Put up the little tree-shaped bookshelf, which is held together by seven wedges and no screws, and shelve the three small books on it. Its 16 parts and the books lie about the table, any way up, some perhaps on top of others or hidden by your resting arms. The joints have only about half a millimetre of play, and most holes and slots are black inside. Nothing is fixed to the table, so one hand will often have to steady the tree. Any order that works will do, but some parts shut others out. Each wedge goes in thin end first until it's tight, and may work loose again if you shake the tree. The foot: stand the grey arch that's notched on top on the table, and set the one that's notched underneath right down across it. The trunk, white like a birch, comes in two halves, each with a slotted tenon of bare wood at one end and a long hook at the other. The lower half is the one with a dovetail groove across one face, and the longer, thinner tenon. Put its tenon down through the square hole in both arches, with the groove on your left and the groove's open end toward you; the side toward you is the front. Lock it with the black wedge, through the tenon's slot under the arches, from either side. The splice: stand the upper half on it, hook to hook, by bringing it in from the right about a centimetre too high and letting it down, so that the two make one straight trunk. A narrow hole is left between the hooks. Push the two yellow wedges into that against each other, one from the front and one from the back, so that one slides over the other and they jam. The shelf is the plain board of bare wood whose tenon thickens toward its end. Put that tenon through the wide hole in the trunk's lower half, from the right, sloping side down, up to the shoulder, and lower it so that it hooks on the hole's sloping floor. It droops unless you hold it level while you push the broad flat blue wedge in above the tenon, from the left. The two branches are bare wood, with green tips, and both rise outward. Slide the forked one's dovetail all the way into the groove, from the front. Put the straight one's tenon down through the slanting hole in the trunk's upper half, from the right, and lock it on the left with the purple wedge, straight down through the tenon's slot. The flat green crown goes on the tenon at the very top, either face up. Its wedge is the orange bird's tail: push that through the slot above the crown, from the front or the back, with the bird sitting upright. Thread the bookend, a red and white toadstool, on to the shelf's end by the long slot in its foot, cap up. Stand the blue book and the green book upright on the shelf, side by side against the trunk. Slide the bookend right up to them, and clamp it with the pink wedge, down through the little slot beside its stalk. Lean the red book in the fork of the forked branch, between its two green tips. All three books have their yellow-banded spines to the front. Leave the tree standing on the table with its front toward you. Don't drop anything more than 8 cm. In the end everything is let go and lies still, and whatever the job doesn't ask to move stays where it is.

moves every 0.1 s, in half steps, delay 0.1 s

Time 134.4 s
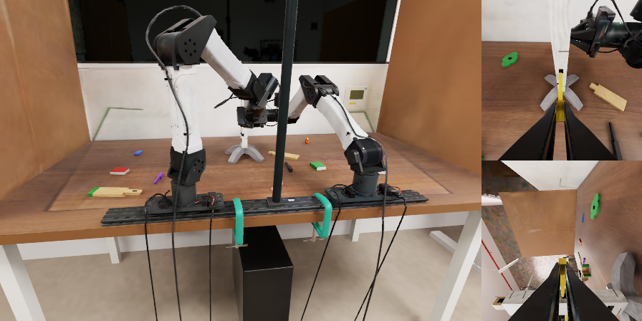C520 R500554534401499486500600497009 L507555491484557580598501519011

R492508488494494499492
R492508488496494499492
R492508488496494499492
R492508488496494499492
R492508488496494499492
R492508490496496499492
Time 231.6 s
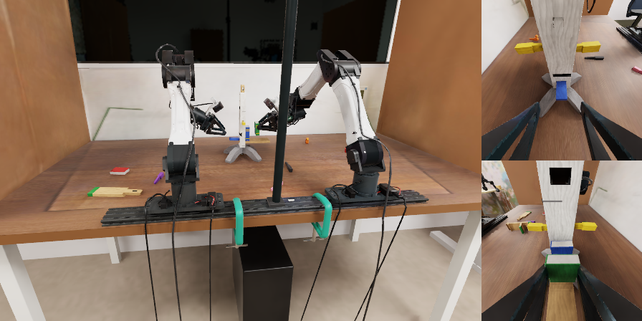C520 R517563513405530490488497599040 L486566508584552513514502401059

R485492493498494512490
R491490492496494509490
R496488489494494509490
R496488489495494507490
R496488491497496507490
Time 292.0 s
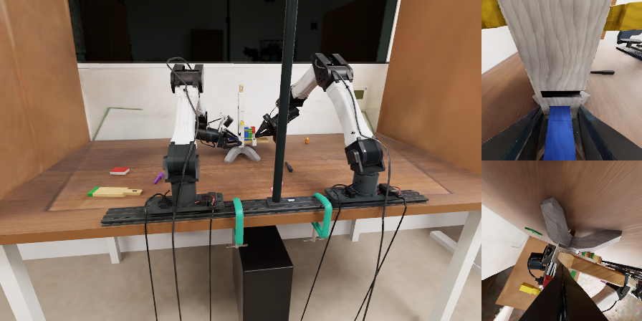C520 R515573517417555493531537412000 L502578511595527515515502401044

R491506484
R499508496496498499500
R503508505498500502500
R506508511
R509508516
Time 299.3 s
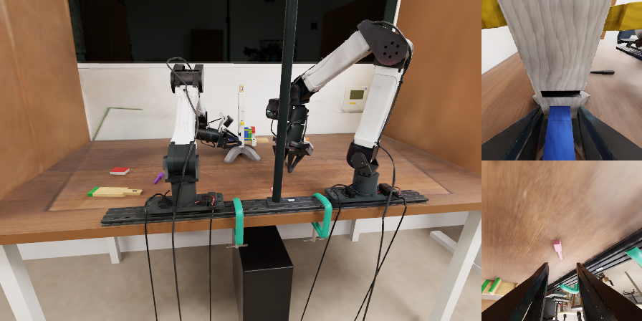C520 R535580439480596482567500426041 L503578511595527515515502401044

hold
hold
R493510503505492497500
R489520504505484495500
R487528506507478493500
R486528509509474494500
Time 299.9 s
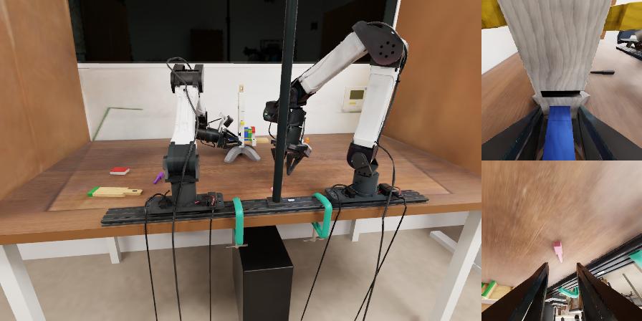C520 R534583439483597483570499429041 L503578511595527515515502401044

R486526508509480498500
R488522508506488499500
R491520504504494501500
R498516500
R503516494
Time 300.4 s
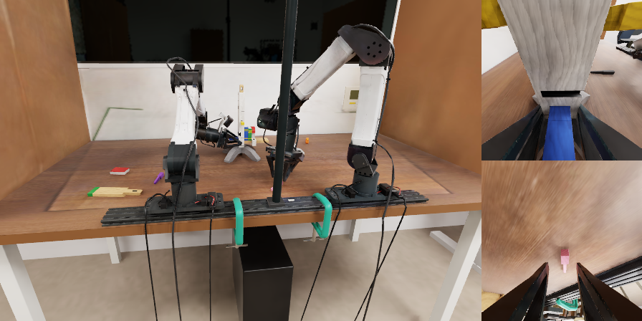C520 R531588440486598485576501435041 L503578511595527515515502401044

R505518493
R505520493
R507518493
R507516493
R505514495
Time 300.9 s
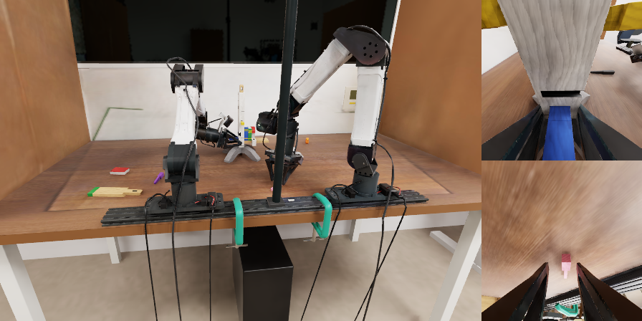C520 R531591440486598485576502435041 L503578511595527515515502401044

R505510495
R507508495
R507506495
R507504495
R507504497
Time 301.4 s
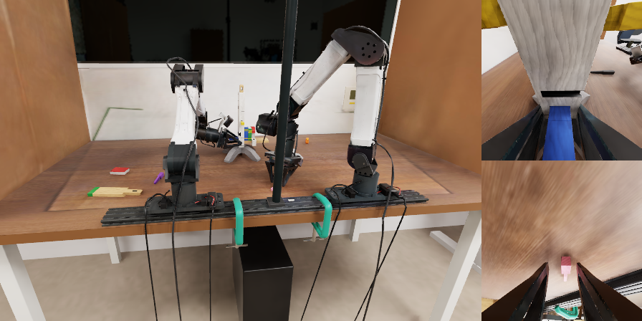C520 R531592439486598485577501436041 L503578511595527515515502401044

R507504497
R505502497
hold
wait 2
R502500500500500500460
R500500500500500500460
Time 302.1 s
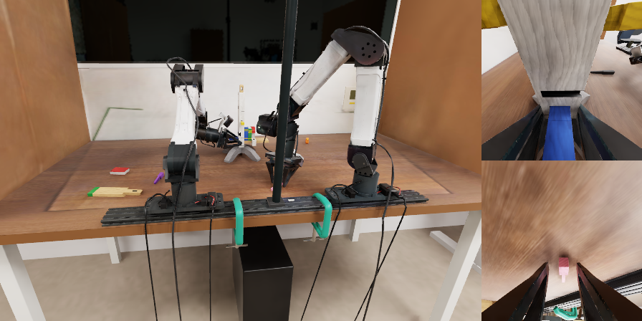C520 R531593439486598485577501436028 L503578511595527515515502401044

R500500500500500500486
R500500500500500500490
R500500500500500500491
R500500500500500500491
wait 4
R491468506501500504490
R483434513505500507490
R475408522515496509490
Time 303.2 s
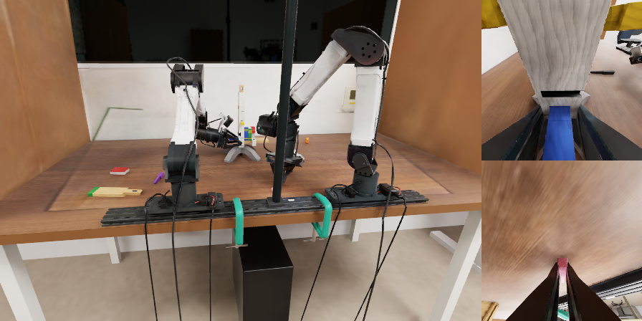C520 R532592438489598484577498436011 L503578511595527515515502401044

R465392534526492511490
R468398547536486505490
R474406558543484498490
R476422573546482493490
R478432579549480489490
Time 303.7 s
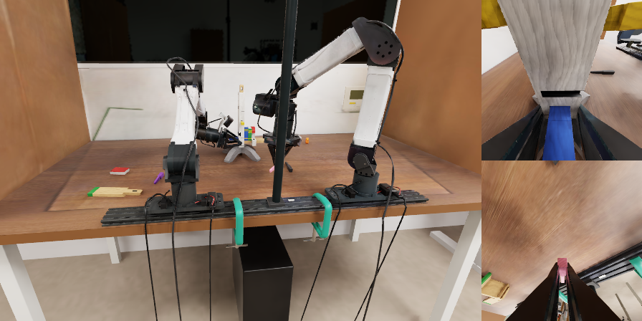C520 R529576443490600497581506441011 L503578511595527515515502401044

R479436586549478487490
R481438588550478485490
R480440590552478486490
R478440592551478488490
R484444595550480485490
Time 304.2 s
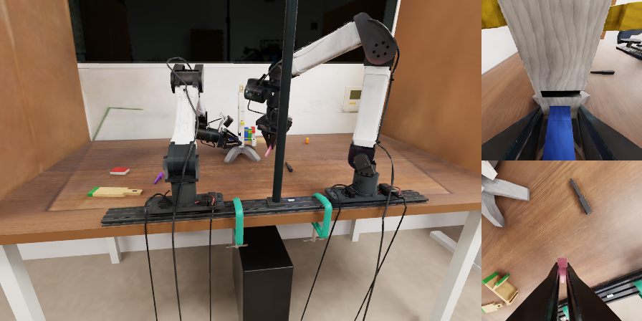C520 R526566458497597525588515455011 L503578511595527515515502401044

R487444599550482483490
R487444597550480483490
R488444595551480481490
R486442595551480481490
R487440597551480481490
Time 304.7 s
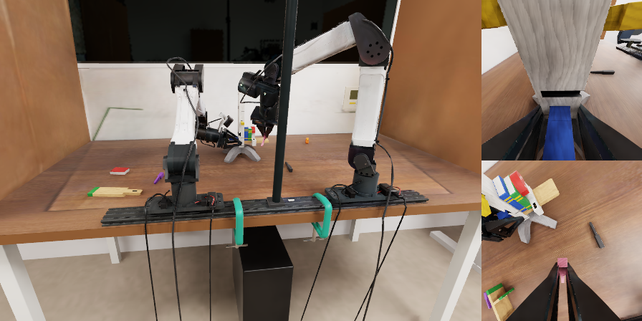C520 R522560472499586552595518473011 L503578511595527515515502401044

R489440598551482481490
R494442595549482479490
R499452589548482475490
R504464584545484470490
R509482577543484466490
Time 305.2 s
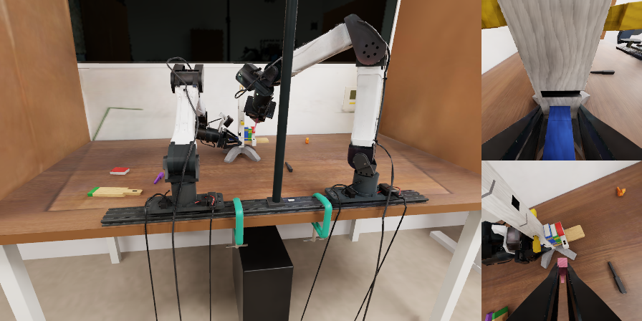C520 R515550490492563577597522491011 L503578511595527515515502401044

R510490573541484465490
R514502564538484463490
R513508558534486464490
R515514538521490467490
R515524527516492471490
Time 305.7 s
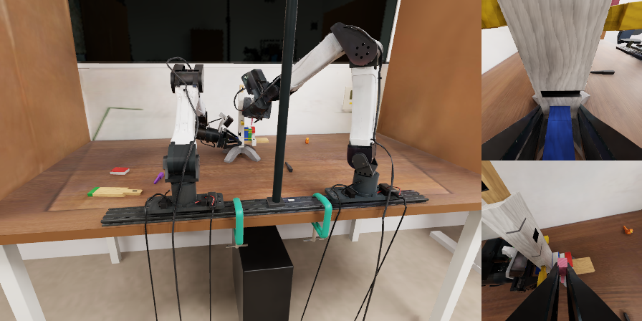C520 R512548504489539591599513507011 L503578511595527515515502401044

R510524524516492479490
R510524520512494482490
R513530515505496483490
R510522510502498488490
R508520510502500492490
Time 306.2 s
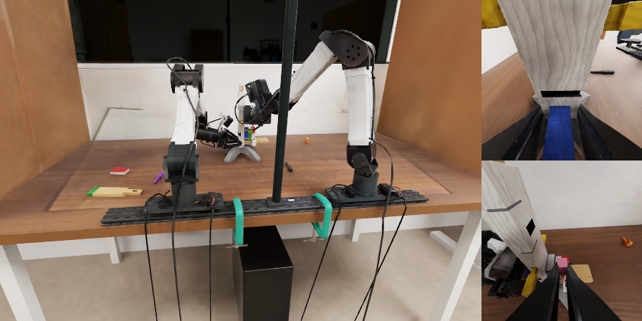C520 R513552506487531594599503512011 L503578511595527515515502401044

R508518510
R508518510
R508518510
R508514510
R508510510
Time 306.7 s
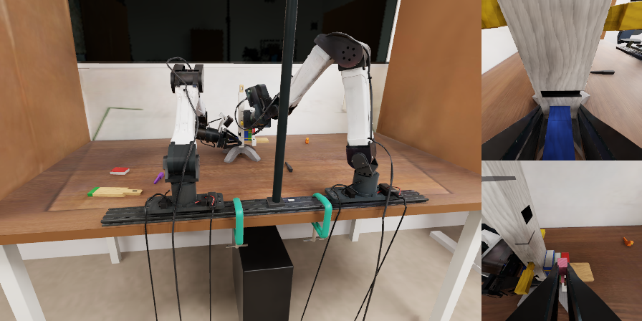C520 R513556506487531594599501513011 L503578511595527515515502401044

R508502510
R508500510
R508500510
R508500510
R507500507
R503500505
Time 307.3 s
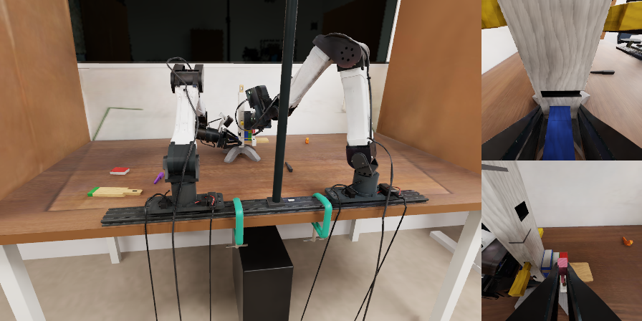C520 R513556507488531594599500512011 L503578511595527515515502401044

hold
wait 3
R498508502500498500490
R498514502
R500522502500496500490
R500524500
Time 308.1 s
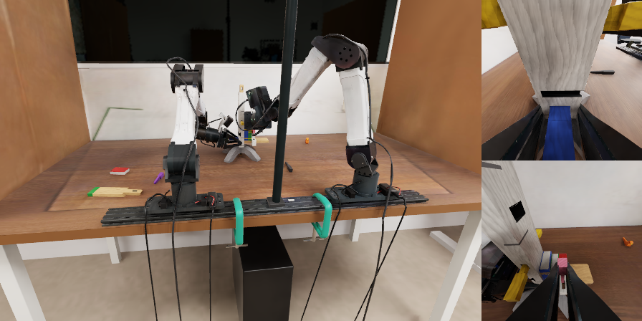C520 R514557508488530595599501512011 L503578511595527515515502401044

R500524500
R498524500
R498518498498496500490
R500514498
R500506498
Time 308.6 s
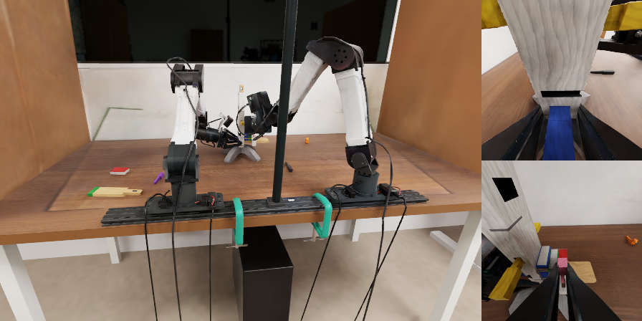C520 R514561508487530594599501513011 L503578511595527515515502401044

hold
R498504498
hold
R500506498498498500507
R500508498
R500510498
